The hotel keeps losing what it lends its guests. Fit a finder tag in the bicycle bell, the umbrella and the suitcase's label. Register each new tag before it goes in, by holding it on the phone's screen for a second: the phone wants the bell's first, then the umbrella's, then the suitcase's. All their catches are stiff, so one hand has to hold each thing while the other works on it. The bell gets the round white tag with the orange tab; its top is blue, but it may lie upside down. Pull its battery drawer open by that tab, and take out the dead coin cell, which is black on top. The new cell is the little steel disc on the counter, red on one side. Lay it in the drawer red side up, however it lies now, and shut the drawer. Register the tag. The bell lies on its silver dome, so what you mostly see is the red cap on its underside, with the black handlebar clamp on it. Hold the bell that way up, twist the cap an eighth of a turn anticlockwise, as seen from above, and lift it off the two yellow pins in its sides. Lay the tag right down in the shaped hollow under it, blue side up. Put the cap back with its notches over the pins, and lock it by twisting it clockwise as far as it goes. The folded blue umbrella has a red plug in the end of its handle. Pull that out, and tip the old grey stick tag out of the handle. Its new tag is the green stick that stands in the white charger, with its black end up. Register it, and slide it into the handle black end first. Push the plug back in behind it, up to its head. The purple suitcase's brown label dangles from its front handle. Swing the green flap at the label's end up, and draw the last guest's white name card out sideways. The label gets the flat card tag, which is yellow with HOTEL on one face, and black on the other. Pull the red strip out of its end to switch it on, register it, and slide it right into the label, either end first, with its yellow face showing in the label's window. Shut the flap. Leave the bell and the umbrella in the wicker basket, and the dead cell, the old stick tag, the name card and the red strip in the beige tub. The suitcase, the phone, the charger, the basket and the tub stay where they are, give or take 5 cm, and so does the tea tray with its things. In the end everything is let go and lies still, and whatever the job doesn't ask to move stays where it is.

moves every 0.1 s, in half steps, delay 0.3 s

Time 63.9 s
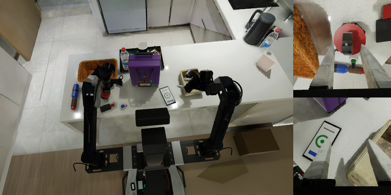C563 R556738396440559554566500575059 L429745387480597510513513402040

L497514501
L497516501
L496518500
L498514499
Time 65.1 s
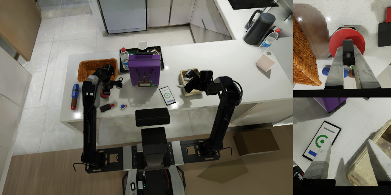C563 R556738396440559554566500575059 L428750387480598509512512401014

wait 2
R476500489501494506505 L502482501
R455502478504486509505 L504464505503500499490
R423500461505474515513 L513440501502502497490
R402498450505468518510 L522420499503502495490
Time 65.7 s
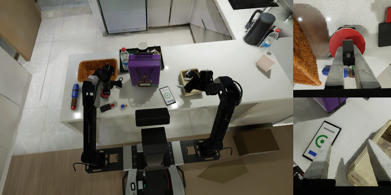C563 R556738396440558554567500575060 L428750387480598509512512401014

R384496443508462521517 L567422488506506483490
R378496439508460524512 L609436474505510470490
R377498436508460524517 L636446458499514464490
R378498435510460525511 L636448454496514465490
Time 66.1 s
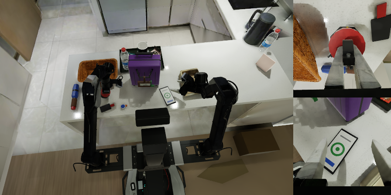C563 R542738390426549545553503585075 L430743385484598506512508401014

R377496436510458525506 L633448454498512466490
R376496438511458524500 L632444456501512465490
R391494448510464521500 L621446458501512465490
R405492456512470519500 L609452463500512469490
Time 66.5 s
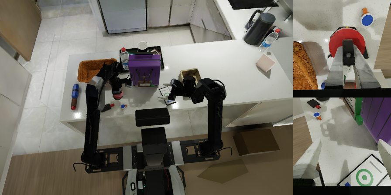C563 R519737378409533526528504596094 L455736377508600503506502400014

R434496473506480513500 L575464474502508478490
R456498487505488508500 L552470485504506486490
R472498496502496504500 L525476494504502490490
R477498499 L510480499503500495490
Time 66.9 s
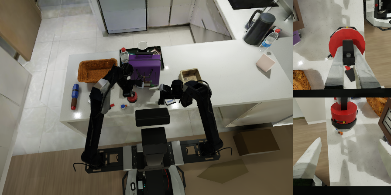C563 R499736369402520506506501600094 L477730369528596498499498400014

R485500498 L503484502
R491498499 L503484502
R497496501 L502484501
R497496501 L502484501
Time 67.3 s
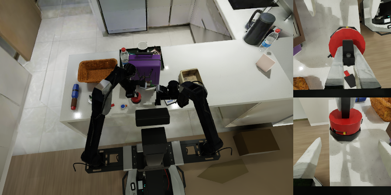C563 R494737368402518503503501600094 L482728368532595497498498400014

R497496501 L502486501
R497496501 L502490501
L502496501
hold
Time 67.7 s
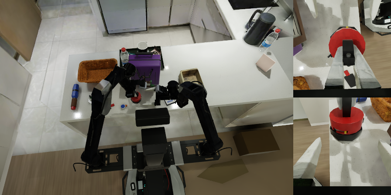C563 R494737368402517503503500600094 L482727368532595498498499400014

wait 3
R484502499502504501500
R466502497501508503500
R455506493501506503500
R458508492
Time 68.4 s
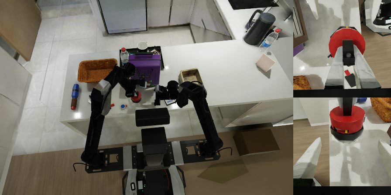C563 R493736368402517504504500600094 L482726368533594499498500400014

R472506496499502502500
R478504501
R480506502
R481506500
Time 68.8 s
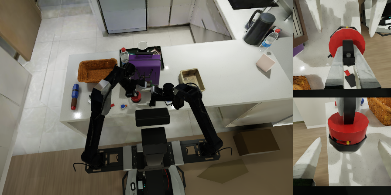C563 R486737367402515508508500600094 L482726368533594499498500400014

R484506499
R486508500
R485508502
R484506499
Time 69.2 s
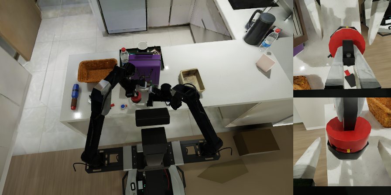C563 R482737368401515508509500600094 L482726368533594499498500400014

R488504500
R496504500498498499460
R500504500498500499460
R502504501498500499460
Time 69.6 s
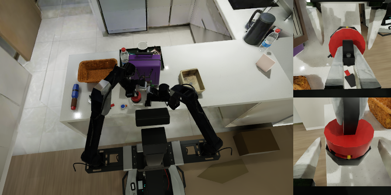C563 R479738368401515508508500600094 L482726368533594499498500400014

R502504501501500498460
R502504501501500498460
R502504501498500499460
R500504500
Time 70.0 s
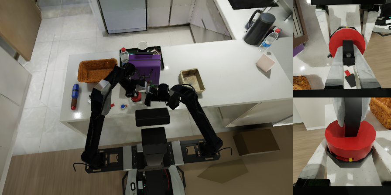C563 R479738368401515508508500600068 L482726368533594499498500400014

R501504498
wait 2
L498500499500482500490
L498502499499462502490
L498500499502454501490
L499500497502454501490
L498500499502452501490
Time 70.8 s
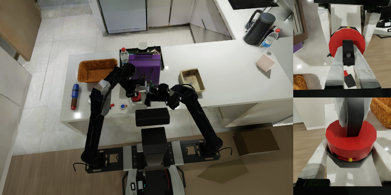C563 R479738368401515508508500600068 L482727368533594502508499400014

L500498500502452501490
L500500500502452501490
L501500498502452501490
L500500500502458501490
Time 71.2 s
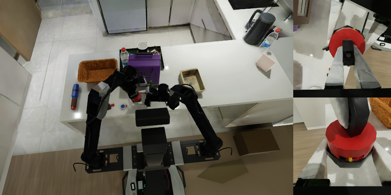C563 R479738367401515507507500600068 L481727368530595513542499409014

L500500500502466501490
R499486502 L497506501501482503490
R498482503505500503490 L497512498
R498484503 L498510499
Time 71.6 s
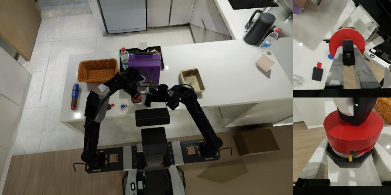C563 R479741367402517507508502600068 L482725369525594523569500427014

R499490502 L497508501
R499496502 L497508501
L497508501
L497508501
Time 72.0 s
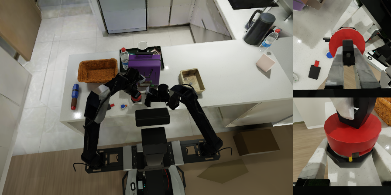C563 R479739367402516508508501600068 L482725368523594524572500431014

L500506500
hold
L499492502500502500490
L499480502500506500490
L500464504
L501454506
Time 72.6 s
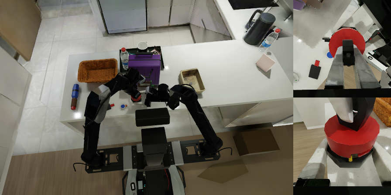C563 R479739367402516508508501600068 L482725368523594524572501431014

L495446508501498498490
L486448510501492498490
L458470518503468499490
L431496523503446499490
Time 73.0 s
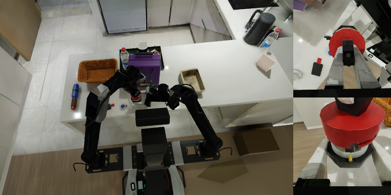C563 R479739367402516508508501600068 L481720368522595523571501429014

L408516522499434502490
L401518522500428500490
L400522524500426500490
L400528524500426500490
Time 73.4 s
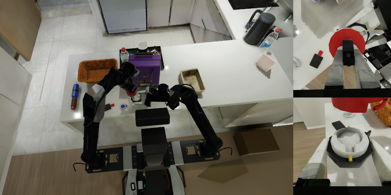C563 R479739367402516508508501600068 L473716372516594529587500450014

L400546524499426502490
L400562524497428501490
L400580524497428501490
L398596523497426501490
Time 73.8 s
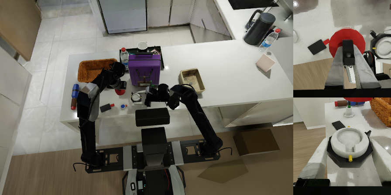C563 R479739367402516508508501600068 L454720377500594534600500501014

L400602520497428501490
L403602519496430502490
L420588518497442501490
L437574517498456499490
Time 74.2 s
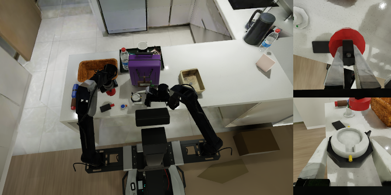C563 R479739367402516508508501600068 L435735382484594530586499551014

L466564509500476500490
L485558505500492500490
L497544498
L499534494
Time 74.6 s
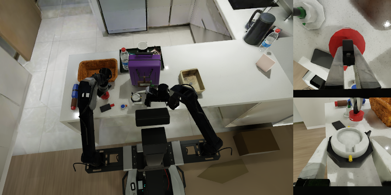C563 R479739367402516508508501600068 L421752385474595520562500578014

L499518497
L500506500
hold
hold
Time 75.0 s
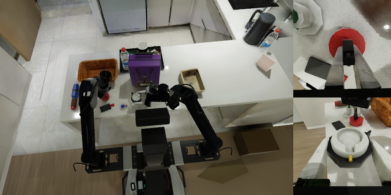C563 R479739367402516508508501600068 L420759385474594520561500580014

L498500499500500500527
L498500499499500502527
L500500500500500500521
hold
hold
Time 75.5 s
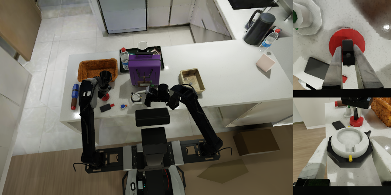C563 R479739367402516508508501600068 L420759385474594520561500580027

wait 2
L509474496
L518448495502502501500
L534440484503522499500
L547440475504542498500
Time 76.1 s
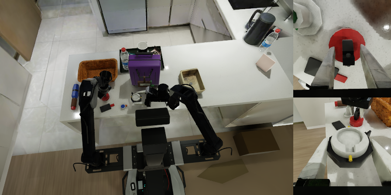C563 R479739367402516508508501600068 L420759385474595519560501580039

L552470459500560500510
L553496453499570502510
L556510453498574499511
L554512452497576498507
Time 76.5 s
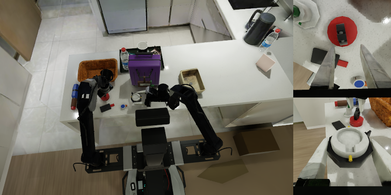C563 R479739367402516508508501600068 L426749382478594526575500566041

L552510452498576499509
L552506455500574500506
L553508453500574500500
L553510453498574499500
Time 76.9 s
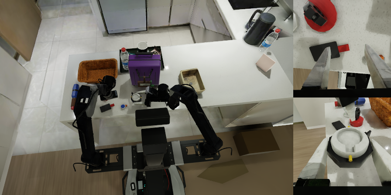C563 R479739367402516508508501600068 L437750374494595532598500518055

L548508457498568499500
L545506462498562499500
L532510475500544500500
L522514483500528500500
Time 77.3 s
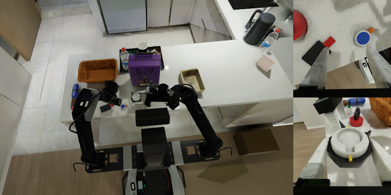C563 R479739367402516508508501600068 L447752365511595530594500465059

L511518493498512499500
L507520500
L502516501
L501508498
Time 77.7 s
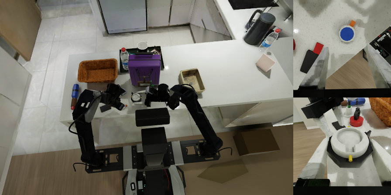C563 R479739367402516508508501600068 L453753362519595526581500441059

hold
hold
hold
L502520504
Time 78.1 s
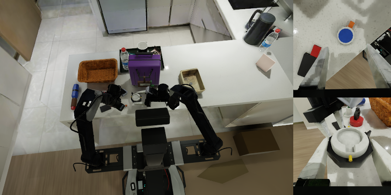C563 R479739367402516508508501600068 L454756362519595525580500440059

L504536509500504500500
L503536507
L503532502
L504526505
L506524506
L505522503
